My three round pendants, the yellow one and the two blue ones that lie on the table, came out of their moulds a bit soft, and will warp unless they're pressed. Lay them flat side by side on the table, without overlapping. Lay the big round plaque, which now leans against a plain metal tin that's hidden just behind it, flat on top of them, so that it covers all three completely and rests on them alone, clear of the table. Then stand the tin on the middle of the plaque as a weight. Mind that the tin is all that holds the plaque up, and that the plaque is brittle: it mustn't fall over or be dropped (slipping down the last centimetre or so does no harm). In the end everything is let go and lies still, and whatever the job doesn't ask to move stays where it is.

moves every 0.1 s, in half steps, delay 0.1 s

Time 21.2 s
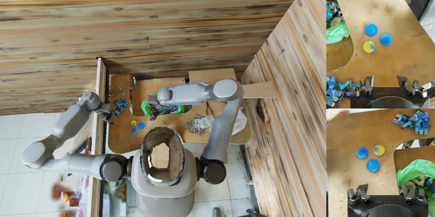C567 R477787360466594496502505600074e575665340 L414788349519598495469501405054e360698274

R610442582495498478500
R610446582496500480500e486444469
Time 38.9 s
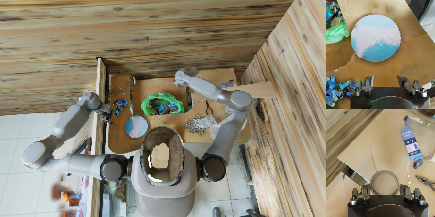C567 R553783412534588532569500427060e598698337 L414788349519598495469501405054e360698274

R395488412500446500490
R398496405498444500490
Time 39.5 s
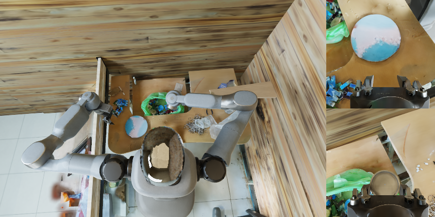C567 R522780386512588546597500476060e598690336 L414788349519598495469501405054e360698274

R391508414498446500490
R388512422498448500490e447482526
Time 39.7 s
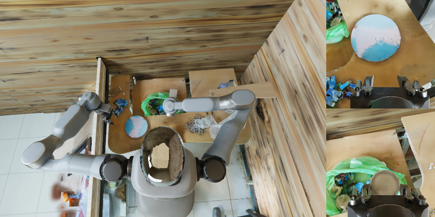C567 R510781378503588548600500495060e594689338 L414788349519598495469501405054e360698274

R385516429498448500490e435480530
R384520437500450500490
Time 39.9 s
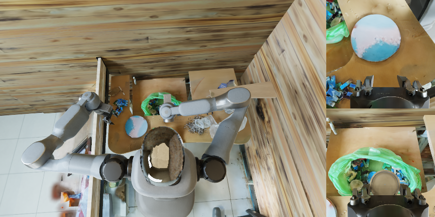C567 R498782371493588547599500514060e588688341 L414788349519598495469501405054e360698274

R384524439500452500490
R384526437498452498490
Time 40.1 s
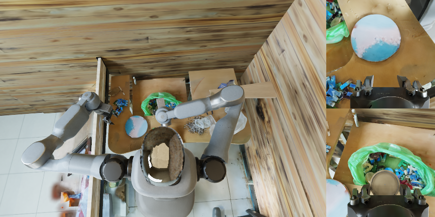C567 R486784365485588545595500531060e581688344 L414788349519598495469501405054e360698274

R384526441500452498490
R383528447500454500490
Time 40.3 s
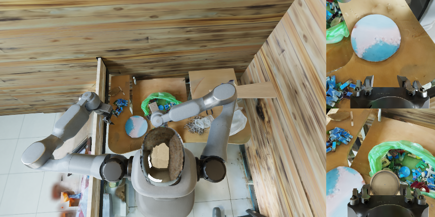C567 R474786359478588542588499548060e573689347 L414788349519598495469501405054e360698274

R383532447498458500490
R388538457498468500490e421560515
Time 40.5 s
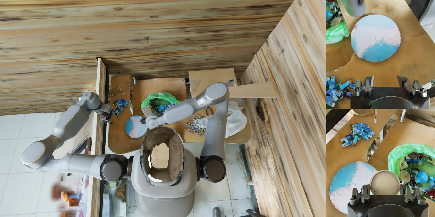C567 R461789353471588538579499562060e564692349 L414788349519598495469501405054e360698274

R391544466500474500490e423578511
R427550478498486502490
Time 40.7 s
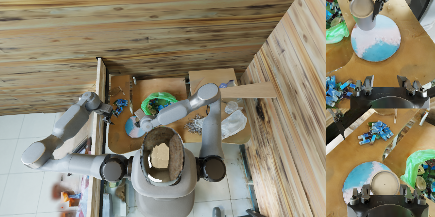C567 R451793349468588535572498569060e557697350 L414788349519598495469501405054e360698274

R458548489
R488532499
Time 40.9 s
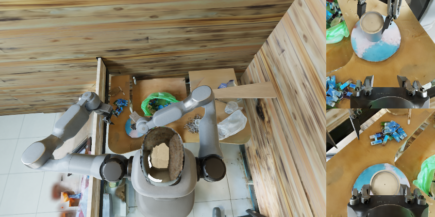C567 R446797348466588534571499571060e553702350 L414788349519598495469501405054e360698274

R494512497e498524498
R498502498e504518500
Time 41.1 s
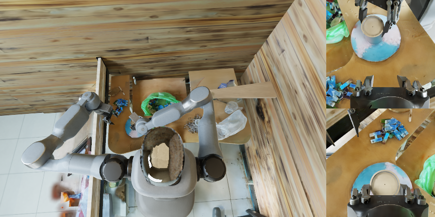C567 R446799348467588534570499571060e552704350 L414788349519598495469501405054e360698274

R498504496
hold
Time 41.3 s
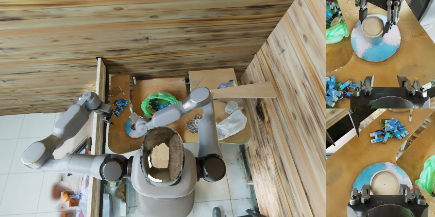C567 R446799348467588534571500571060e553705350 L414788349519598495469501405054e360698274

hold
R498504498
R498508498
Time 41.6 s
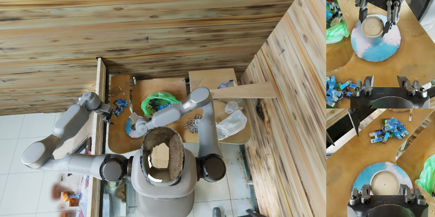C567 R446799348467588534571500571060e552705350 L414788349519598495469501405054e360698274

R498508498
R500510498e504522498
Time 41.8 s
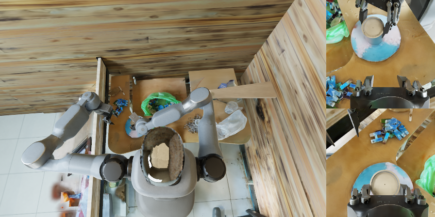C567 R445800348466588534571500571060e552706350 L414788349519598495469501405054e360698274

R502510500e506524497
R502508500
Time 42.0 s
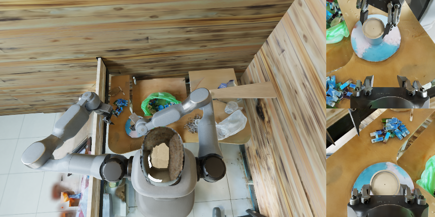C567 R445801348466588533570500571060e553708350 L414788349519598495469501405054e360698274

R502506502
R502508502
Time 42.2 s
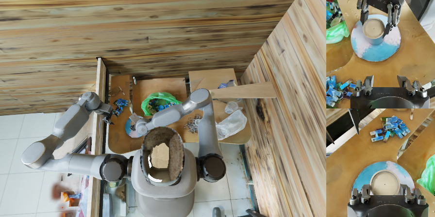C567 R445801348466588534571500571060e553709349 L414788349519598495469501405054e360698274

R502508500
R502510500
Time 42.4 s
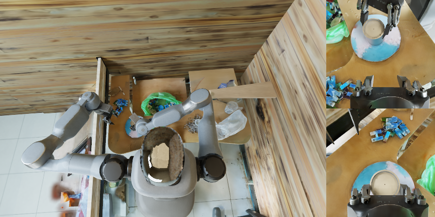C567 R445801348466588534571500571060e553709349 L414788349519598495469501405054e360698274

R502514500
R500500500
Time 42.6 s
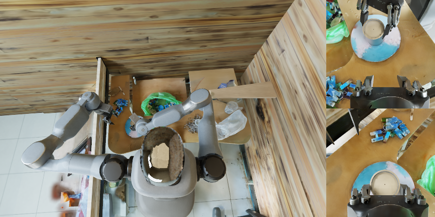C567 R445801348466587534571500571060e553709349 L414788349519598495469501405054e360698274

R500500500500500500490
hold
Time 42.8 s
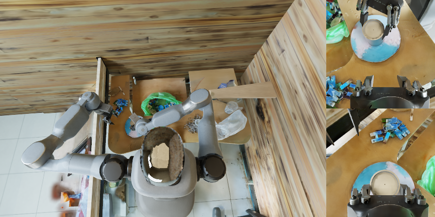C567 R445801348466588534571500571060e553709349 L414788349519598495469501405054e360698274

hold
R502502498
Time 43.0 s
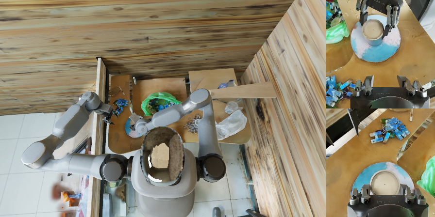C567 R445801349466587534571500571060e553709349 L414788349519598495469501405054e360698274

R502502498500500500527
R502502498500500500527
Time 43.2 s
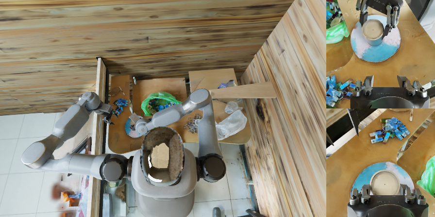C567 R445801349466587535571500571063e553709349 L414788349519598495469501405054e360698274

R502504496500500500522
R502504498500500500506
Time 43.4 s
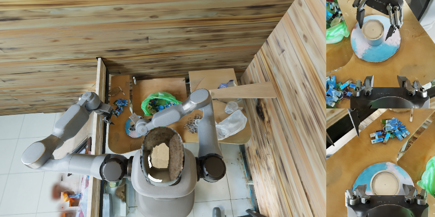C567 R444801349465587535571500571085e553709349 L414788349519598495469501405054e360698274

R502504498
hold
